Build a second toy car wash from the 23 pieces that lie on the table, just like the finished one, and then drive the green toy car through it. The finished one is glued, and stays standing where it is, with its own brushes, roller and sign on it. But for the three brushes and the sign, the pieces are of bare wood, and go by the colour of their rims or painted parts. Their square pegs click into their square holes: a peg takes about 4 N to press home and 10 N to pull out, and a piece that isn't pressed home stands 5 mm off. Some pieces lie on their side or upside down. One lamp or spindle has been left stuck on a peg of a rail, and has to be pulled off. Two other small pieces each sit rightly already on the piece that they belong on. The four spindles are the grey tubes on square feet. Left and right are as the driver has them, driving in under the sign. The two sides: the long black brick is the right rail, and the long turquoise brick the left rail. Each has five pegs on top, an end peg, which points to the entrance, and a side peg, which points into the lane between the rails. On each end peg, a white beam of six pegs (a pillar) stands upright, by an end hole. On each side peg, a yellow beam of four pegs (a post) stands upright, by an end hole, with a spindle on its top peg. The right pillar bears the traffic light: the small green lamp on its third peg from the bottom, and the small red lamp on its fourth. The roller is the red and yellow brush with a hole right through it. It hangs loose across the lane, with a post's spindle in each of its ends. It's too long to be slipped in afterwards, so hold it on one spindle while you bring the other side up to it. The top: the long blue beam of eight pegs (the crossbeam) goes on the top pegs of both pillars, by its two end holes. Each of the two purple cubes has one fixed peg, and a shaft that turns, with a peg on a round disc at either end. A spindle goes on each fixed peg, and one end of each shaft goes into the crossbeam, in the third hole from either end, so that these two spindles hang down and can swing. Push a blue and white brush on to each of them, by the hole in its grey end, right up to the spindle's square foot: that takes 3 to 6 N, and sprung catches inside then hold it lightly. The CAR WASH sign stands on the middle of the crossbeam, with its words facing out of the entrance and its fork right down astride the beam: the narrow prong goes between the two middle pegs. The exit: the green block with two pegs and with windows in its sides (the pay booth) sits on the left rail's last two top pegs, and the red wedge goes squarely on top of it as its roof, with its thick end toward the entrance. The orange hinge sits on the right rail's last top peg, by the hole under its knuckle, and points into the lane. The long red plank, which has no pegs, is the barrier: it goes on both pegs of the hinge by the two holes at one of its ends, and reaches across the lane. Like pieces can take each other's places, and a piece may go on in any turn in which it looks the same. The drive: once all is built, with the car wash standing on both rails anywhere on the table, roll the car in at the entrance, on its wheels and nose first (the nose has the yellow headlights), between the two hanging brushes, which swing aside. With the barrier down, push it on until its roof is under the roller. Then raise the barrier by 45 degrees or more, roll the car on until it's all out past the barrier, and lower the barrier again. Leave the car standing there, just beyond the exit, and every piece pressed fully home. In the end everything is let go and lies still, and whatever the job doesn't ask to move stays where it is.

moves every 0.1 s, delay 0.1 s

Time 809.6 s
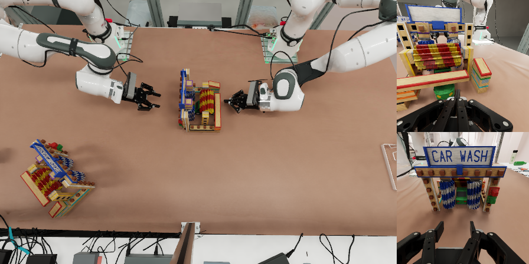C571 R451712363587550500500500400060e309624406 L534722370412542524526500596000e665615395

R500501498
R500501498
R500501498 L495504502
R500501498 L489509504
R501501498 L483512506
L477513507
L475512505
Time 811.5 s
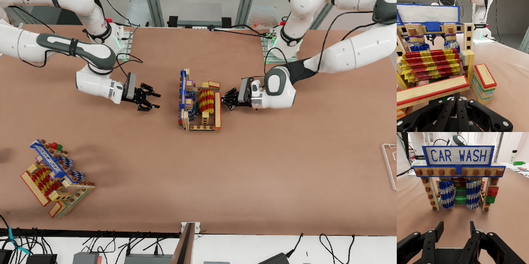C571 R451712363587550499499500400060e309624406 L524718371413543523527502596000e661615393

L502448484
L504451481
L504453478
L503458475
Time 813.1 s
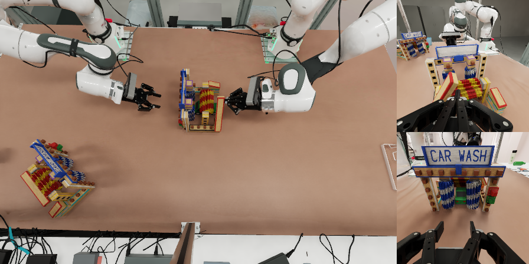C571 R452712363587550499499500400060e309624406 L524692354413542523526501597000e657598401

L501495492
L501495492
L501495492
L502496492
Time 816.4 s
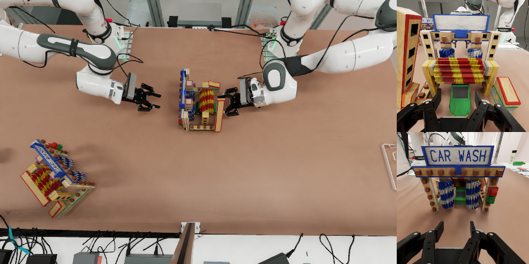C571 R452712363587550499499500400060e309624406 L522716361411545503503499600075e666626392

L497499502499498503500
L497498502499498503500
L497498501499498502500
L498497502500498502500
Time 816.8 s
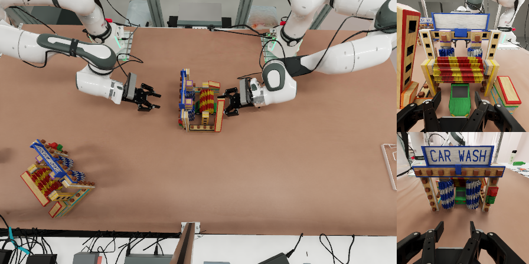C571 R452712363587550499499500400060e309624406 L522717362410544503503499600075e667627392

L498496501
L499495500
L500496500
L501498501
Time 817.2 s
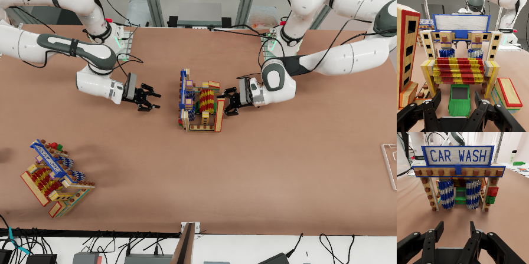C571 R452712363587550499499500400060e309624406 L521716361409542501501499600075e668630392

hold
L501500502
L501501503
L501501503
L501501503
L501501502
L501501502
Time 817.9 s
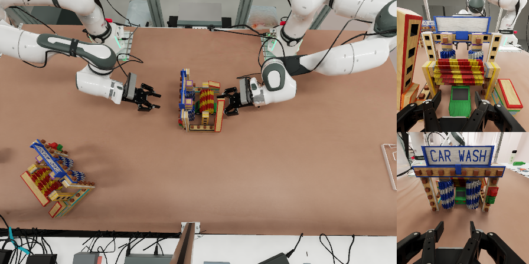C571 R452712363587550499499500400060e309624406 L521715361409542501501499600075e668630392

L501501501
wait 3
L496506501
L492511503500499500500
L486513503e492524492
L483513502
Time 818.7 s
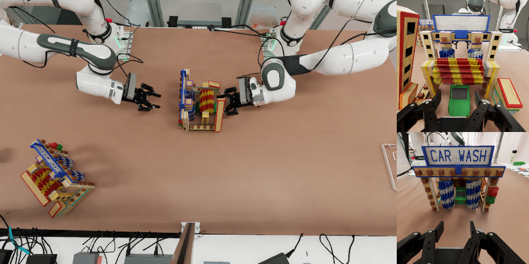C571 R452712363587550499499500400060e309624406 L521717362410544501501500600075e667631391

L482511501
L482510497
L483510494500498503500
L484510492500498503500
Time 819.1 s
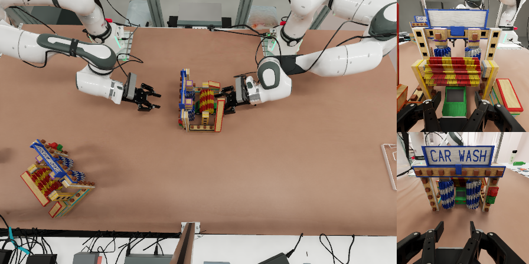C571 R452712363587550499499500400060e309624406 L518718364411545501502500600075e664633390

L485509492500498503500
L485509492500499503500
L485509492500499503500
L487509493500499503500
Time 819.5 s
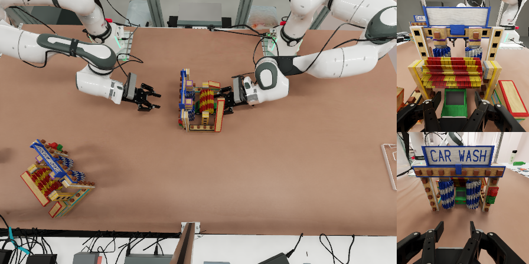C571 R452712363587550499499500400060e309624406 L516719364411545501501500600075e663635388

L489508493500499503500
L491507493500499503500
L493507493501498503500
L493507493501498503500
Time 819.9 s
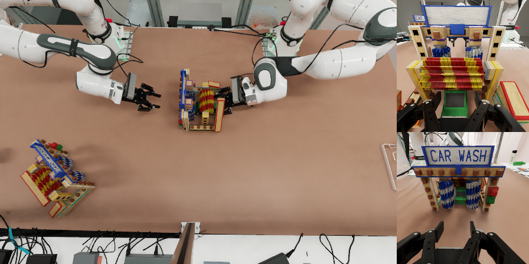C571 R452712363587550499499500400060e309624406 L515719364411545501502500600075e662636388

L493507494501498503500
L493506495500499503500
L494504497
L495502499
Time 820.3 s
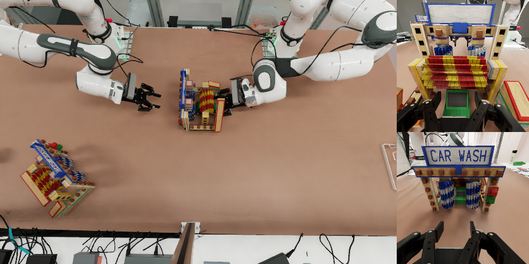C571 R452712363587550499499500400060e309624406 L514721363410543500500499600075e662639388

L497500499
hold
L501498500
L502498501
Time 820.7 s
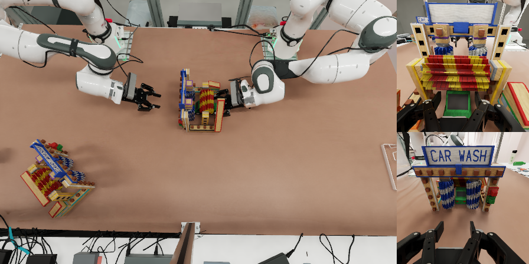C571 R452712363587550499499500400060e309624406 L512722362409541500500500600075e662642387

L503498501
L503499501
L503499501
L503499501
L503499501
L503499501
L502499502
L502499502
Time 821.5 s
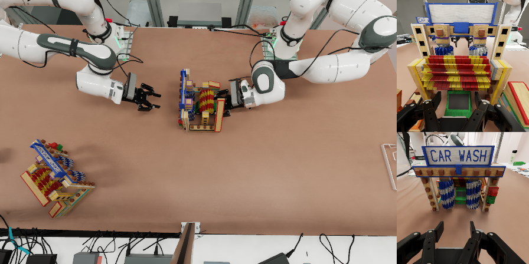C571 R452712363587550499499500400060e309624406 L513721362409542500500501600075e662642387

L501499503
L500499504
L500499504
L500499503
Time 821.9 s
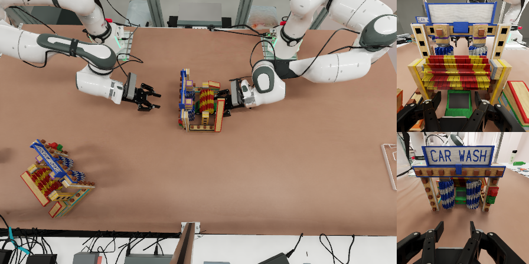C571 R452712363587550499499500400060e309624406 L513721362409542500500501600075e662641387

L500499501501500500460
L500499500501500500460
L500499499501500500460
L500499500500500500460
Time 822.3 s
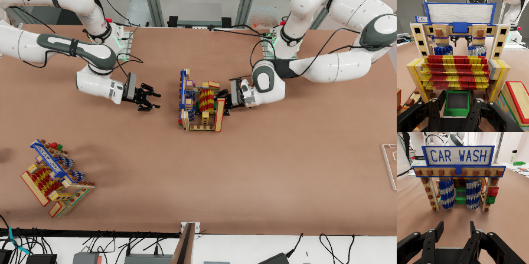C571 R452712363587550499499500400060e309624406 L513721362410543500500500600050e662640387

L499499500500500501460
L499499500500500501460
L499499500500500501460
hold
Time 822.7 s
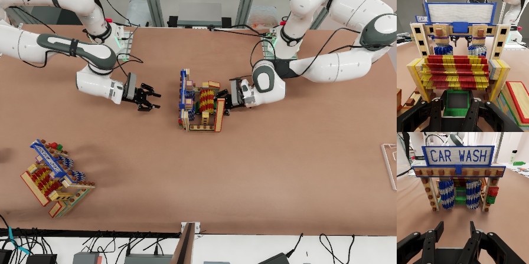C571 R452712363587550499499500400060e309624406 L513721363410543500500500600050e662640388

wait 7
L502501500
L505503500
L515503499
L524504499
L534504499
L540504500
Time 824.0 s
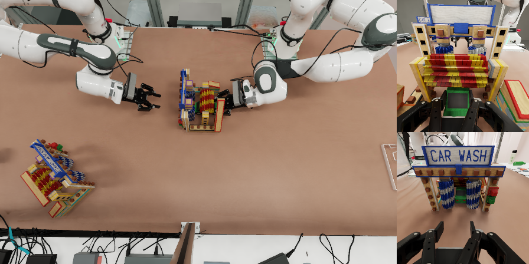C571 R452712363587550499499500400060e309624406 L516721362409541500500498600050e666640390

L544504500
L545505501498501497490
L545505501498501496490
L544505501498502496490
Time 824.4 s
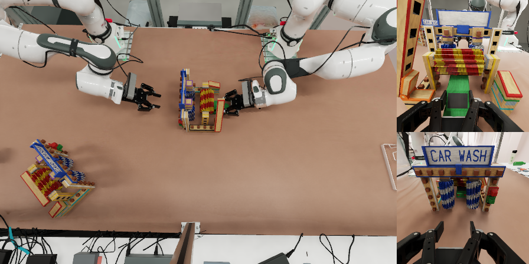C571 R452712363587550499499500400060e309624406 L527721362408539500499497600050e674636395

L543505502497502496490
L543505502497502496490
L543505502497502496490
L542505502497502496490
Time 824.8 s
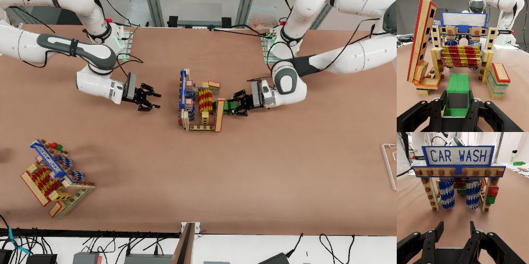C571 R452712363587550499499500400060e309624406 L538721362408539500498497600050e679630401

L532505502497502496490
L530505502497502496490
L526505502498502497490
L524504502498502497490e507485513
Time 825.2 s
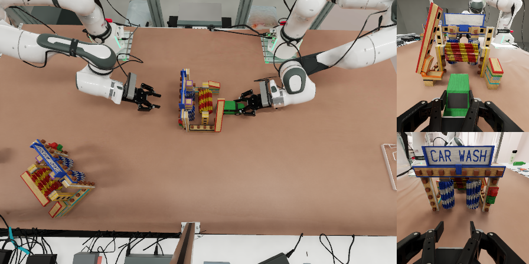C571 R452712363587550499499500400060e309624406 L546721362408540499498498600050e683625406

L520504502498502497490
L519504501498502497490
L517503501499501497490
L516503501500501497490
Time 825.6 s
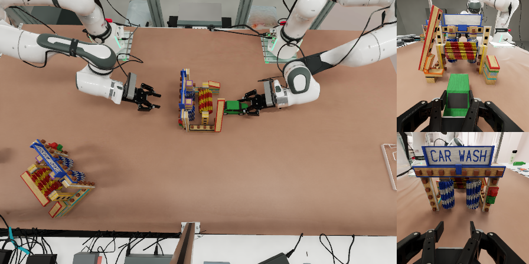C571 R452712363587550499499500400060e309624406 L551721362408539500499499600050e685623409

L516502500500501497490
L516502501500501497490
L516502501500501496490
L514502501499501496490
